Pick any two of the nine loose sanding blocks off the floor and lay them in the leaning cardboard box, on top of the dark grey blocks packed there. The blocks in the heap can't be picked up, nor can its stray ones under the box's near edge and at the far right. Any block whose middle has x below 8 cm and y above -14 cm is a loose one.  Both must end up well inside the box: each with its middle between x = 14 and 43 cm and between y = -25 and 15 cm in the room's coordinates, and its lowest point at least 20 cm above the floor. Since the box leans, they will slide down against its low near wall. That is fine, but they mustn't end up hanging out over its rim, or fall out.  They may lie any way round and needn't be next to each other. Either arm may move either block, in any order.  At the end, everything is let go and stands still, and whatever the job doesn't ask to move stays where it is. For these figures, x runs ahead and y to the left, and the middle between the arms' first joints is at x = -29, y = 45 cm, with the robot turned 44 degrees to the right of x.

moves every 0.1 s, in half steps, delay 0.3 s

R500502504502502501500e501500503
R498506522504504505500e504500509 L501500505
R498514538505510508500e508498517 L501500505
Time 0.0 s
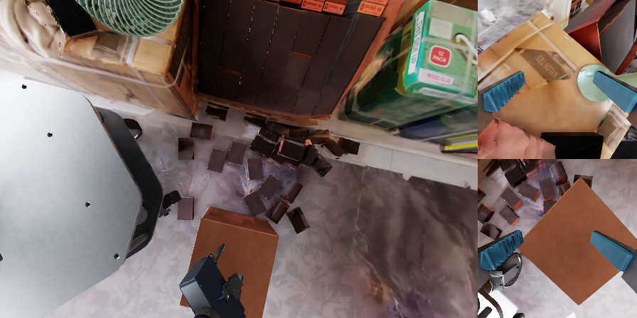C584 R501629191525595518553502415092e474608137 L428574385551581530551499414092e328482374

R494520555507518511500e510498525
R492526568508522517500e513498532
R488530577509526520500e516496535
R487532583509530520500e515494540
R485536587506532520500e516494543
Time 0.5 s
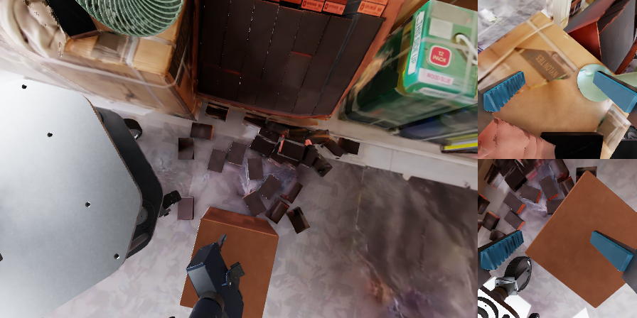C584 R501633200519597519539510408092e476608140 L428574385551581530551499414092e328482374

R482538587505534522500e517492545
R482536587505536522500e514490546
R482536583504538521500e514490546
R484536577501538517500e513488543
R484534568500536516500e513488541
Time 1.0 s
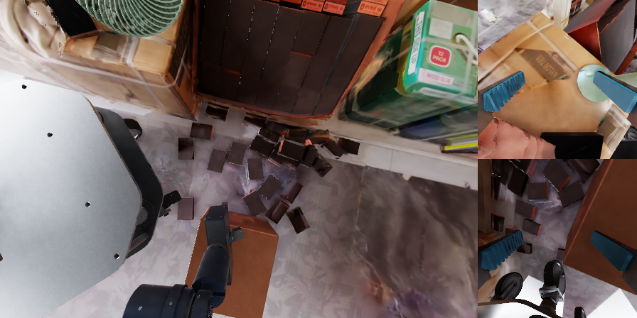C584 R497644221506598520502520402092e479607151 L428574386551581530552499414092e328482374

R487530560501534514500e510488537
R489526552500530512500e508490533
R493520542499524509500e507490530
R495514532499518506500e505492522
R496508521501510503500e503494514
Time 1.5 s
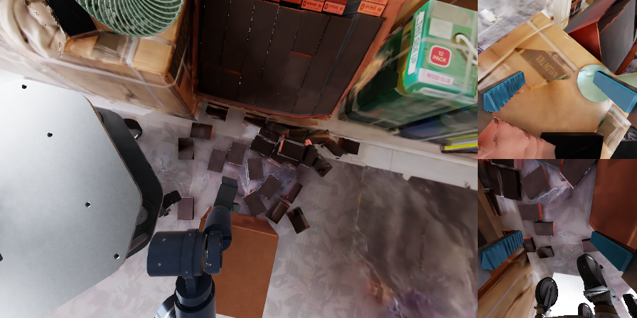C584 R493653237498598519465517408092e482604160 L428574386551581530552499414092e328482374

R498502511e501498505
R498500503
R498498503
R499498506
R499498506
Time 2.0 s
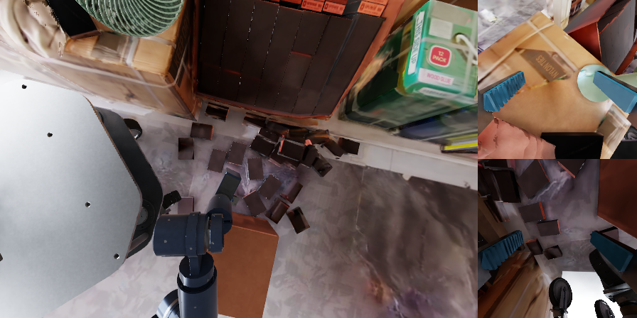C584 R493655241497598519457516411092e483603163 L428574386551581530552499414092e328482374

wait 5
R499502502e501498503
R497508505499504502500e501498505
R493516512498512503500e499498509
R489522519499518506500e499498513
R485528521498522508500e498500515
R483534525498528508500e497500517
R481540528496532507500e495498520
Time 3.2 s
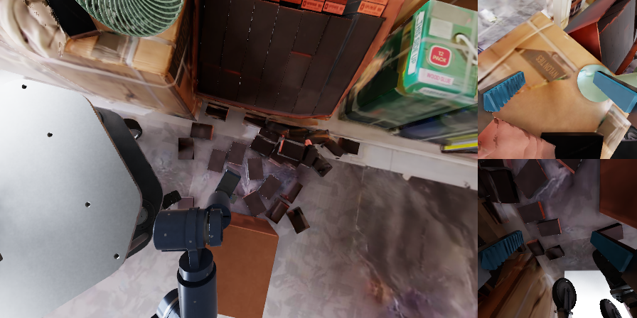C584 R491658244496598519449514415092e483603165 L428574386551581530552499414092e328482374

R481546528496534507500e495498523
R480548530496536507500e494498522
R481550528496540507500e494498525
R482552529496542507500e493498524
R484554526496542507500e492498525
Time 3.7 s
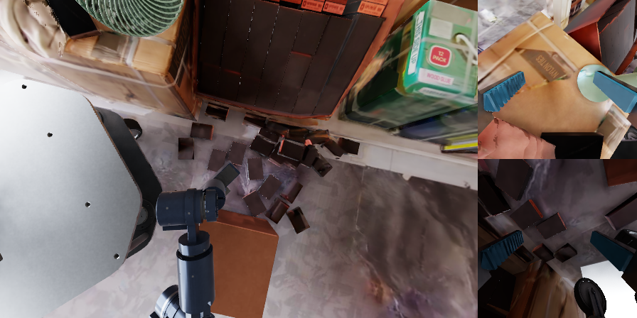C584 R486669251495598517424507436092e482602170 L428574386551581530552499414092e328482374

R485552524497544505500e492498525
R488552523498544503500e491498523
R494550522499542502500e490498524
R496546518499540502500e490498524
R498542515499538502500e491496523
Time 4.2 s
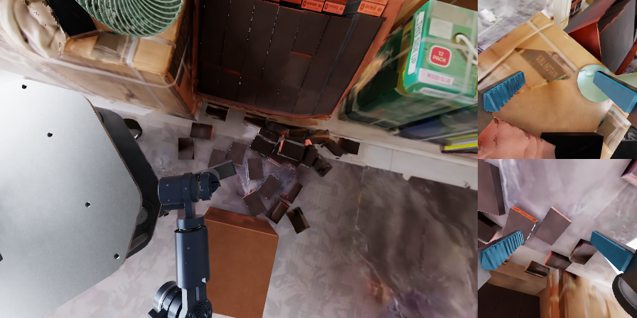C584 R482684257496599515404501473092e480602177 L428574386551581530552499414092e328482374

R502538515500536500500e491496523
R503534514500532500500e492498521
R504530512500528500500e491498518
R505524510503526499500e494498513
R504518509503520499500e495498509
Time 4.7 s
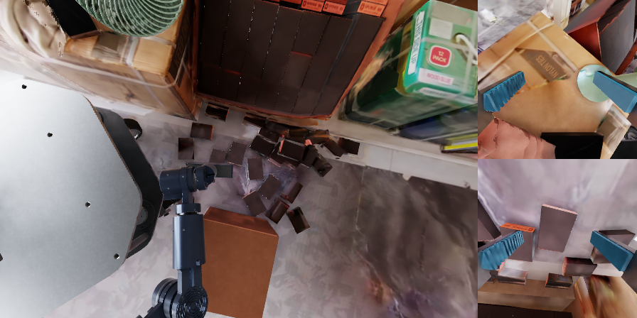C584 R482695261501599515400500509092e477601182 L428574386551581530552499414092e328482374

R503512507501512498500e495498509
R502506504500508500500e497500505
Re499500502
hold
hold
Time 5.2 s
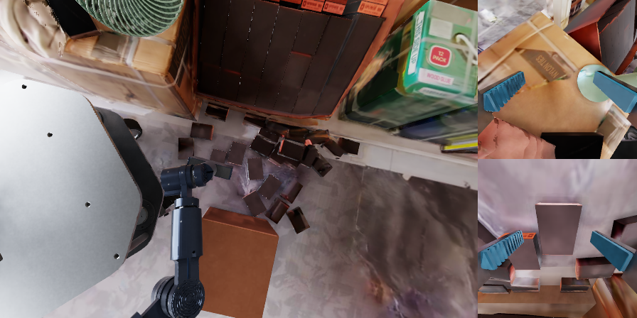C584 R483700263504599515403500526092e476601185 L428574386551581530552499414092e328482374

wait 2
R497508501
R496516500
R496518500
R497518501
R497516501
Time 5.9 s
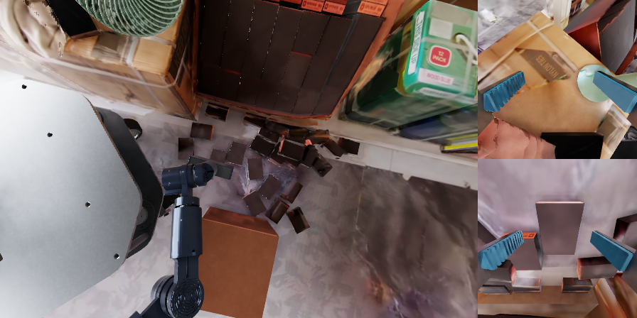C584 R483701264504599516404500526092e475601186 L428574386551581530552499414092e328482374

R496512500
R496508500501500498500
R497508501
R500510500
R500510500
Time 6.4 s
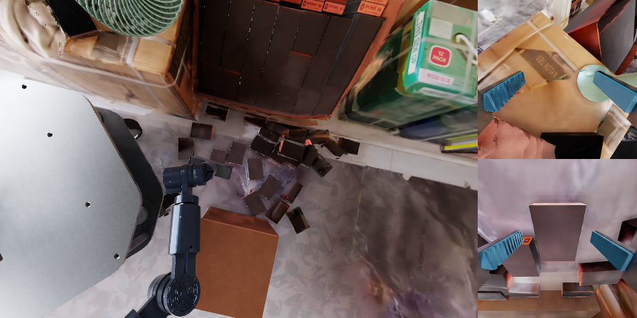C584 R482705264505599516404500526092e473602187 L428574386551581530552499414092e328482374

R500508500
R500508500
R500508500
R500504500
R500504500
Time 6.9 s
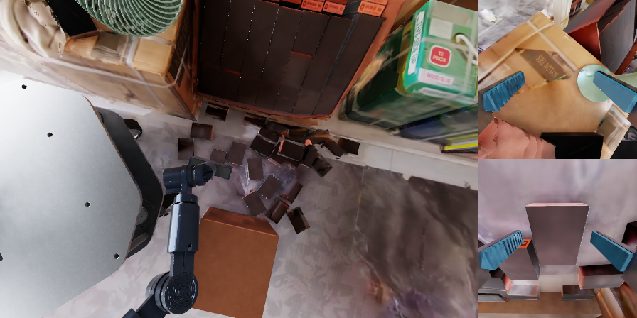C584 R483707264505599516404501527092e472603187 L428574386551581530552499414092e328482374

R500506500
R498506499
R498504499
R500504500
R500504500
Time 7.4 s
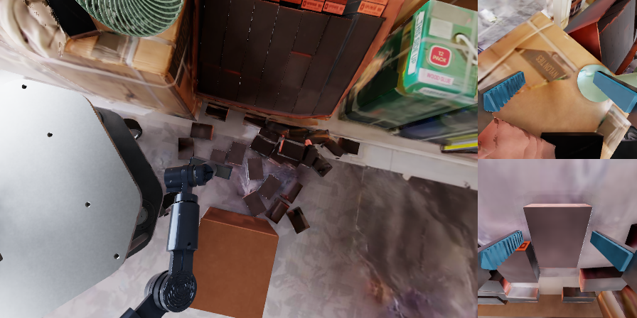C584 R483708264505599516404501527092e471603188 L428574386551581530552499414092e328482374

R500506500
R500506500
R499504502
R500504500
R500506500
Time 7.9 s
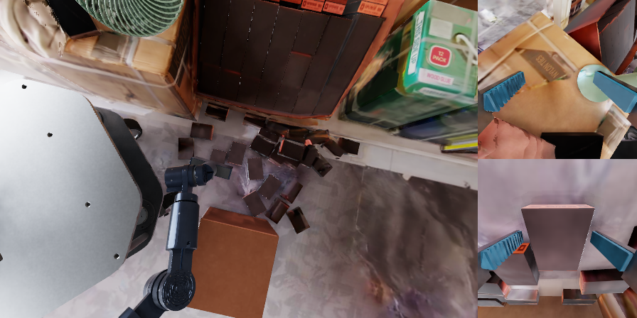C584 R483709264505599516404501527092e470603189 L428574386551581530552499414092e328482374

hold
hold
hold
hold
hold
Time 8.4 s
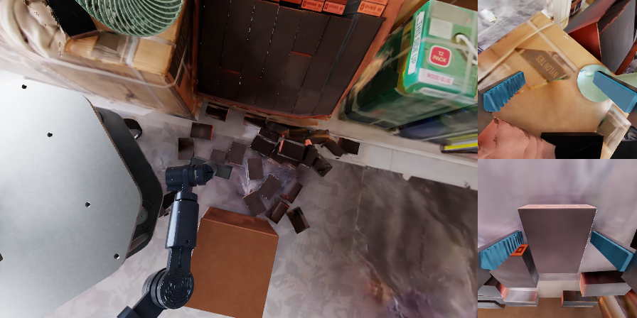C584 R483710264505599516404501527092e470603189 L428574386551581530552499414092e328482374

R498500499500500500460
R501500498500500500460
R500500500500500500460
R500500500500500500460
R500500500500500500460
R500500500500500500460
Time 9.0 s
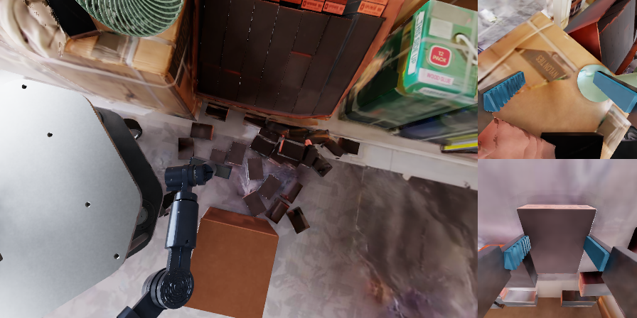C584 R482710264505599517404500526061e470603189 L428574386551581530552499414092e328482374

R500478500
R501458503
R505438508507500500490
R506422513514498499490
R513412524521498496490
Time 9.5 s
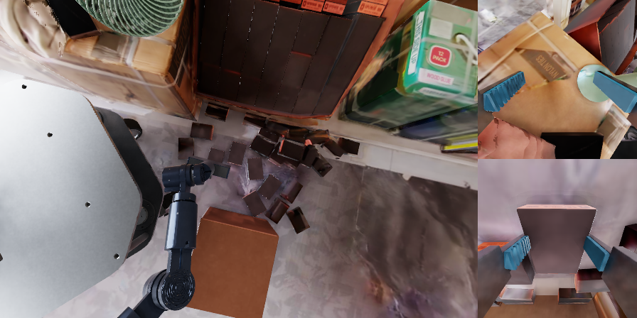C584 R481706265504598517403500525061e472603186 L428574386551581530552499414092e328482374

R513406536528498496490
R515410549533498497490
R517414560534498495490
R517418569534496495490
R517424571535496496490
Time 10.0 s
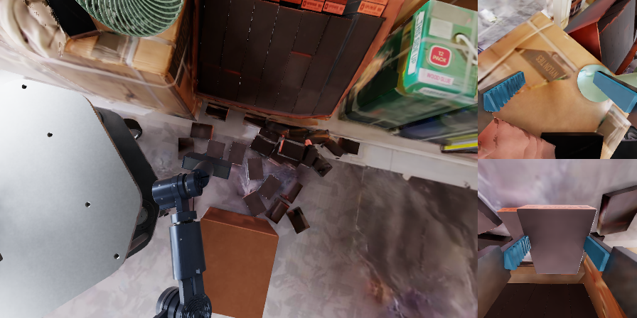C584 R483683273506592538403496523061e480601176 L428574386551581530552499414092e328482374

R518426574534498498490
R517426576533498497490
R516426578531496495490
R513428578528496496490
R515430579517498499490
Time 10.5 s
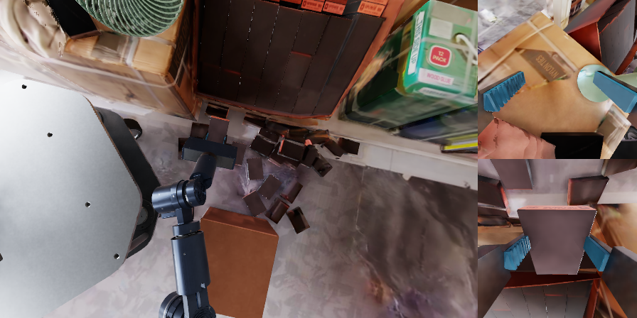C584 R488663292508576565402494520062e483600174 L428574386551581530552499414092e328482374

R514430581509500501490
R512436573
R509446562
R507460546
R502470534
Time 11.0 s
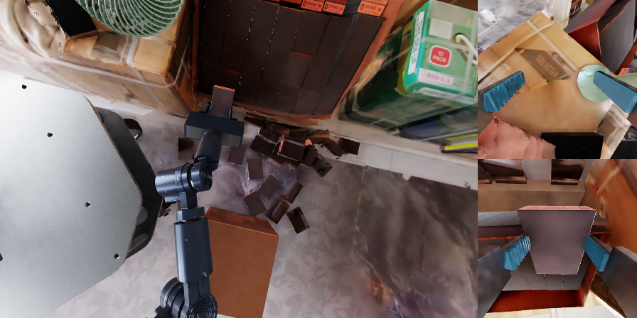C584 R492645313508565575402492517061e483595183 L428574386551581530552499414092e328482374

R503492523
R501508514
R500512512
R500512512e481510512
R499510509e481512512
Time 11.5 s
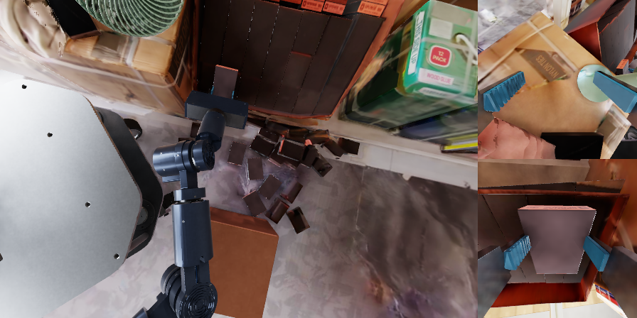C584 R494639321508565576402492517061e483589193 L428574386551581530552499414092e328482374

R498510508
R500506507
R499506506
R499506506
R501506505
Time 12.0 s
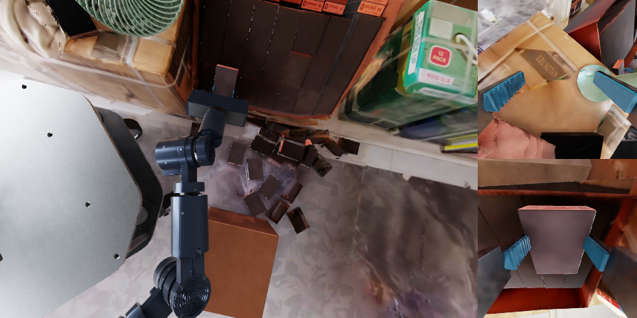C584 R494642323508565576402492517061e480590195 L428574386551581530552499414092e328482374

R501506505
R500506504
R500504504
R500504504
R500504504e487508506
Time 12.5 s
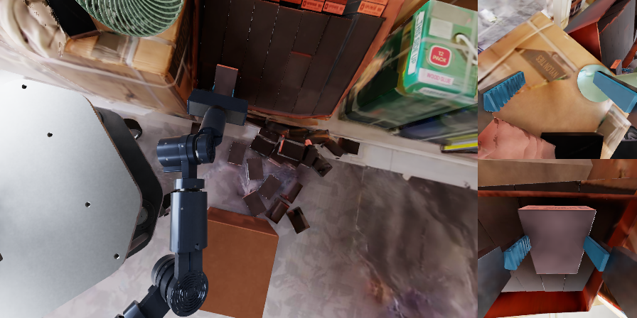C584 R494644325508565575402492517061e479590197 L428574386551581530552499414092e328482374

R501504503e485510505
R498504503
R498502503
R499504502
R501504503
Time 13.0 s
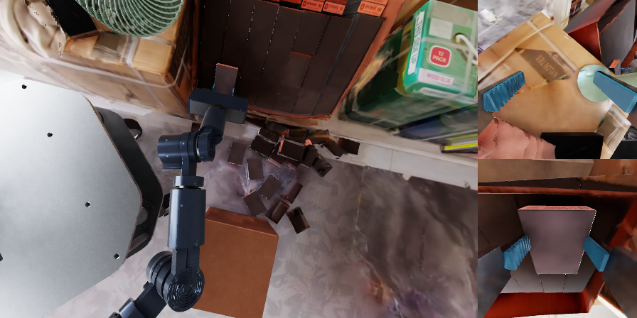C584 R494645326508565576402492517061e477591198 L428574386551581530552499414092e328482374

R501502503
R500502504
R500504504
R501504503
hold
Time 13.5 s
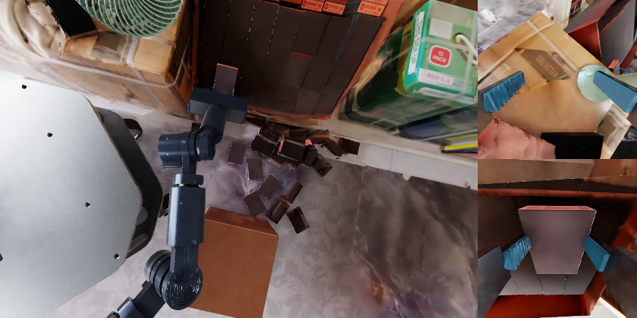C584 R494646326508565575402492517062e476591199 L428574386551581530552499414092e328482374

hold
hold
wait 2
R500498500500500500531
R500498500500500500531
R498490492500500500523
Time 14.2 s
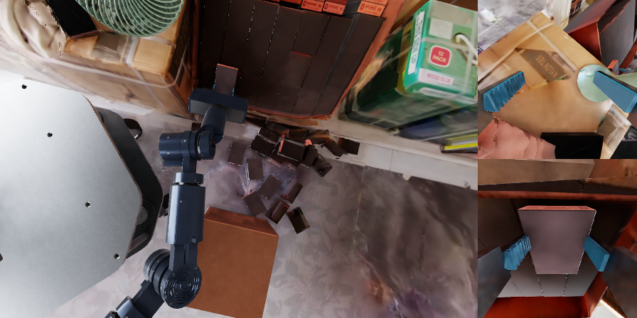C584 R494647327508565575402492517062e476591199 L428574386551581530552499414092e328482374

R499480483
R497464463
R497452447
R499452443
R497454444
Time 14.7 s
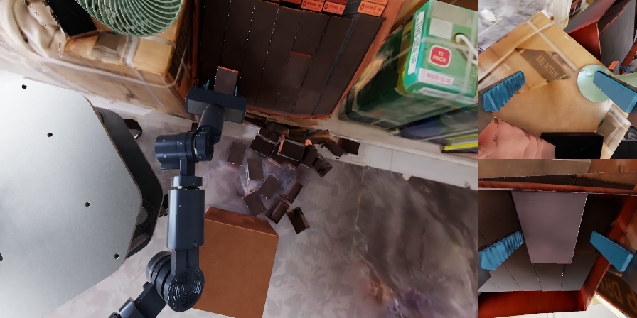C584 R492641324507564576402492516092e478592195 L428574386551581530552499414092e328482374

R498464454
R498474466
R500488481
R503498495
hold
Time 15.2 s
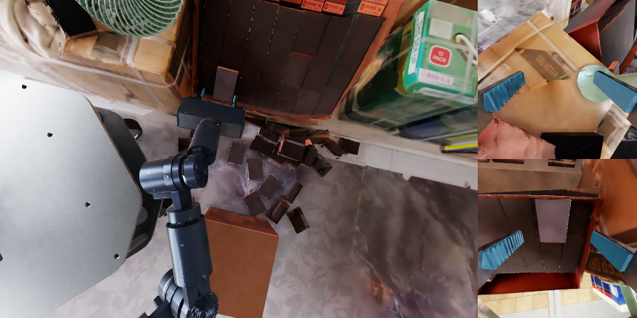C584 R491630311507565576402492516092e484594185 L428574386551581530552499414092e328482374

hold
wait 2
R498524496496500500500e500500500
R494588482485498502500e498502499
R497660456474496505500e498504496
R505708426465500504500e497506493
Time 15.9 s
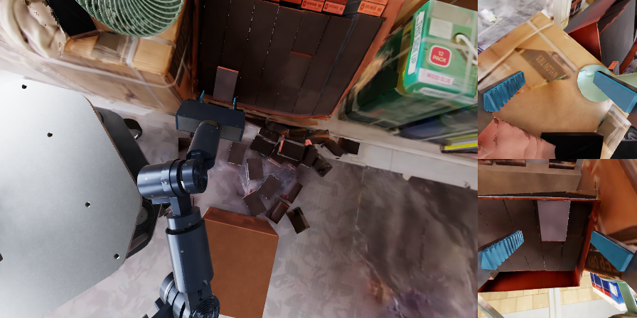C584 R491631310508566575402493516092e484594183 L428574386551581530552499414092e328482374

R523728394461504502500e496508495
R541714375464506501500e494510494
R553680371468508499500e494510494
R552632391477508495500e495508497
R536574430486506496500e498506496
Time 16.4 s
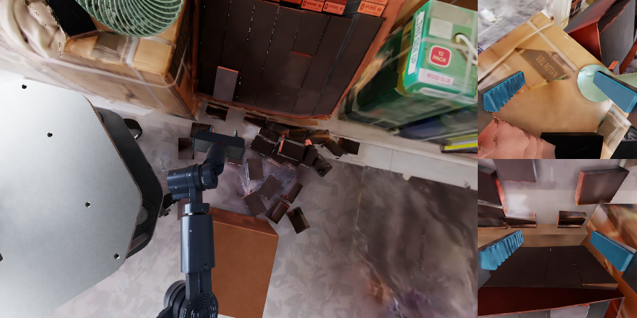C584 R495684288506585552402495520092e484596182 L428574386551581530552499414092e328482374

R515526472494502499500e498502499
R503504495
hold
hold
hold
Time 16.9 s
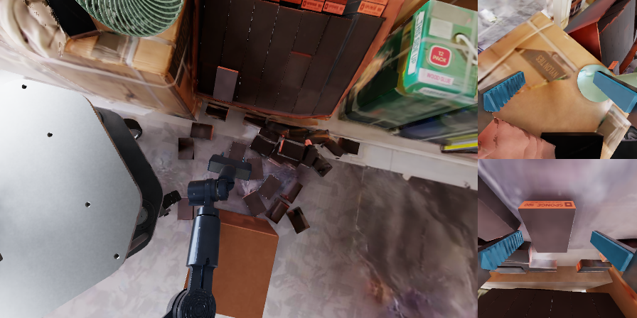C584 R503703272510591540403500524092e483597181 L428574386551581530552499414092e328482374

R500502500
R501504498
R501504498501502498500
R500504500
R498506499
R500504500
R500504500
R500504500
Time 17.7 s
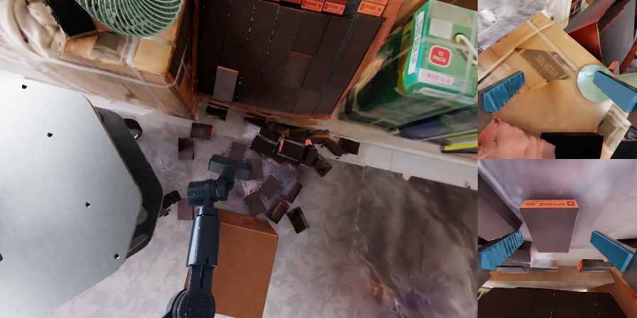C584 R504703272511591541403501525092e482598181 L428574386551581530552499414092e328482374

R500504500
hold
hold
hold
hold
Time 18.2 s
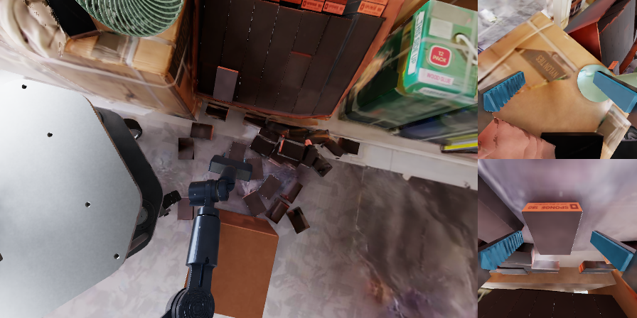C584 R504704271511591541403501525092e482598181 L428574386551581530552499414092e328482374

R497502501
R497502501
R497502501
hold
R498504499
R500504500
R499504502
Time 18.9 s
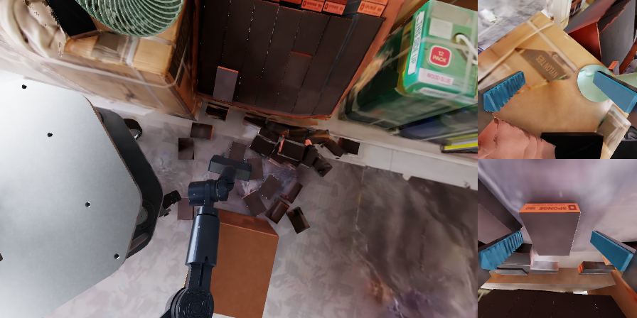C584 R503705272511591541403501525092e481598182 L428574386551581530552499414092e328482374

R499504502
R500506500
R500506500
R500504500
R500504500
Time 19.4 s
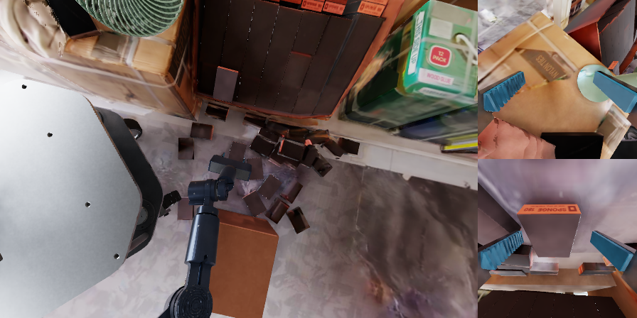C584 R503706272511591541403501525092e481598182 L428574386551581530552499414092e328482374

R500504500
R500506500
R499506502
R498504499
R498504499
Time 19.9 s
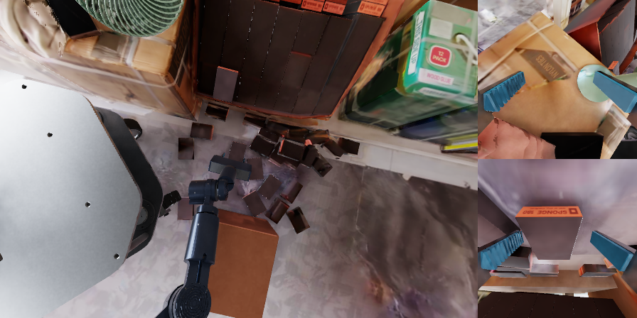C584 R504707272511591541403501525092e480599183 L428574386551581530552499414092e328482374

R500504500
R500506500
R500506500
R500504500
R500504500
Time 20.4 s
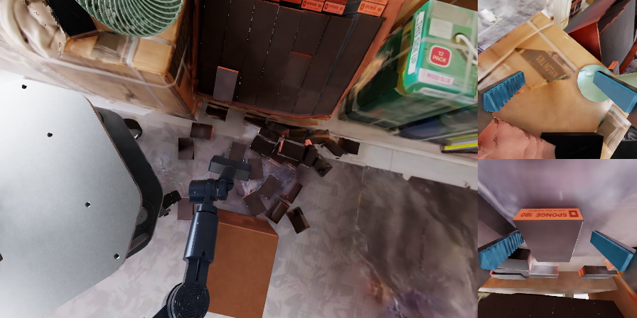C584 R503708271511591541403501525092e479599184 L428574386551581530552499414092e328482374

R500504500
R499504502
R499506502
R500506500
R500504500
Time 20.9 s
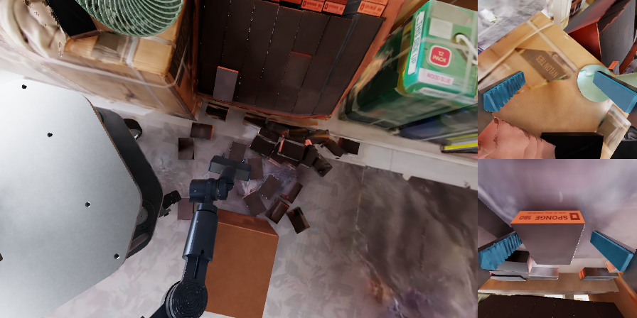C584 R503710272511591541403501525092e478599185 L428574386551581530552499414092e328482374

hold
hold
hold
hold
R500500500500500500460
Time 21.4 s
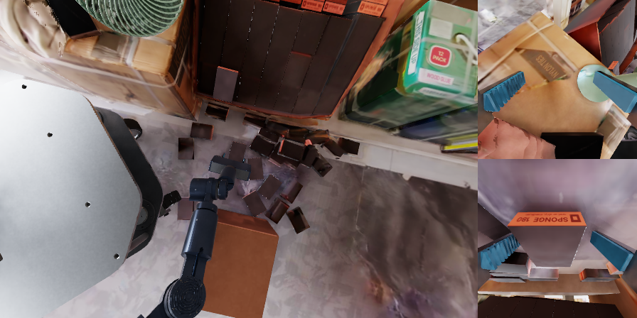C584 R503710272511591541403501525092e477600186 L428574386551581530552499414092e328482374

R500500500500500500460
R500500500500500500460
R498500499500500500460
R500500500500500500460
R500500500500500500460
R500480500
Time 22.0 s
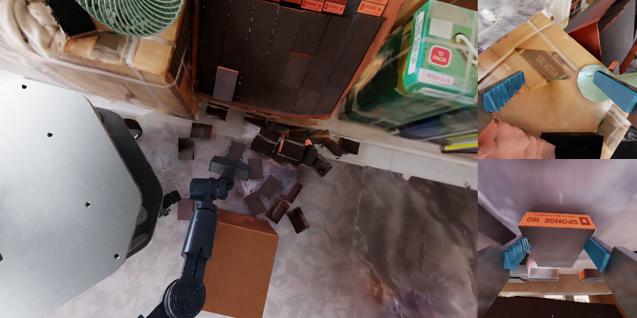C584 R503710272511591541403501525062e478600185 L428574386551581530552499414092e328482374

R502462501
R505440503507498500490
R507424504514498499490
R515412507523498497490
R518404513528498496490
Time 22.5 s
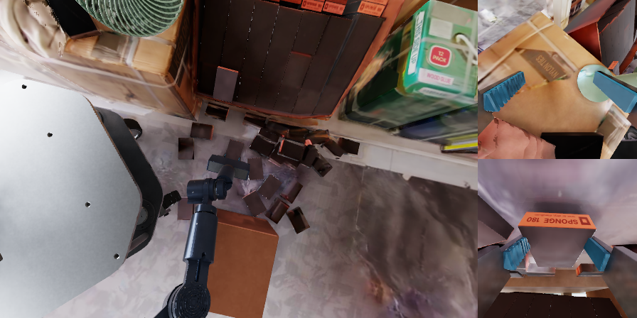C584 R501701273510589545403499524062e482598178 L428574386551581530552499414092e328482374

R522404518531498495490
R523408524534498495490
R526412530534498495490
R526416535533498497490
R528416543534498498490
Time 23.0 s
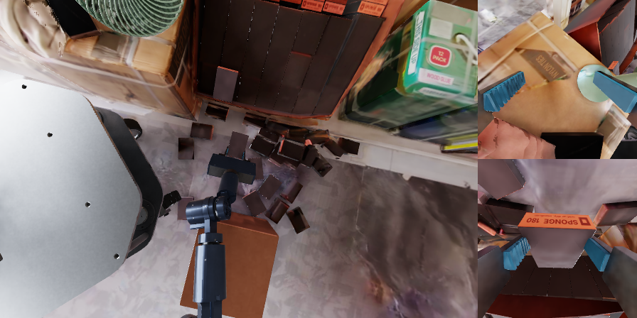C584 R506678278512575565402497521062e489597163 L428574386551581530552499414092e328482374

R526416549534498498490
R525422560530498497490
R523428566527498498490
R521430574520498498490
R521434576510498499490
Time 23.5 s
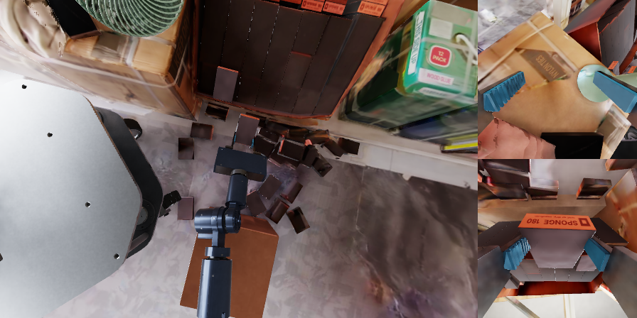C584 R514657289513552584402493519062e490596159 L428574386551581530552499414092e328482374

R518440567
R517448557
R512462542
R508472533
R504496524
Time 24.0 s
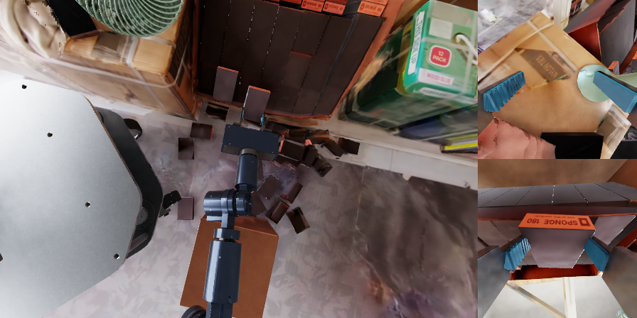C584 R519641307512544589402492517062e493590171 L428574386551581530552499414092e328482374

R502512520
R501518517
R500516516
R501514514
R499514513
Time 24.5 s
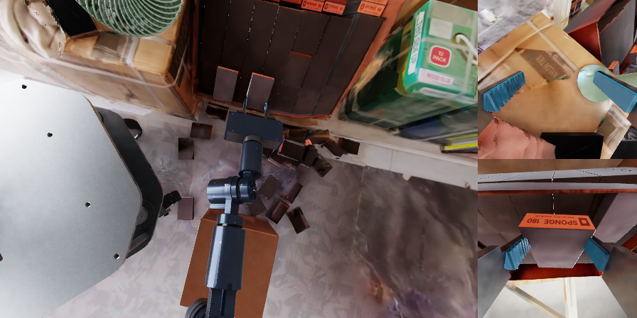C584 R520640314512543589402492516062e494585180 L428574386551581530552499414092e328482374

R498510511
R499510509
R502510508
R499508509
R499508509
